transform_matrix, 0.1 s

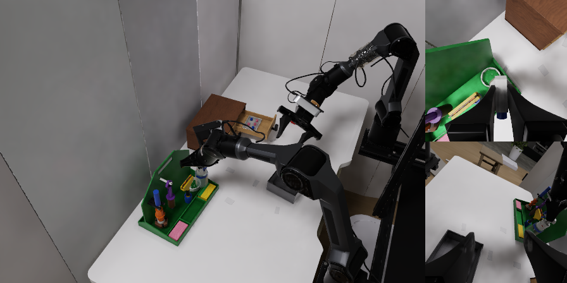R 259 -10 201, 16 89 -42, 88 6 47, 63. L 482 150 156, 40 -33 -85, -65 -76 -1, 14. Camera 95 842 1046, 32 -63 -71, -89 -45 0
right matrix: -0.446 0.880 0.163 0.259 0.443 0.059 0.895 -0.010 0.778 0.471 -0.416 0.201; gripper: 0.063
left matrix: 0.644 -0.652 0.401 0.482 -0.561 -0.758 -0.331 0.150 0.520 -0.012 -0.854 0.156; gripper: 0.014

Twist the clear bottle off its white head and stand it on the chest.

right matrix: -0.447 0.879 0.163 0.259 0.442 0.059 0.895 -0.010 0.777 0.473 -0.415 0.202; gripper: 0.064
left matrix: 0.501 -0.782 0.370 0.450 -0.701 -0.618 -0.356 0.126 0.507 -0.081 -0.858 0.179; gripper: 0.000
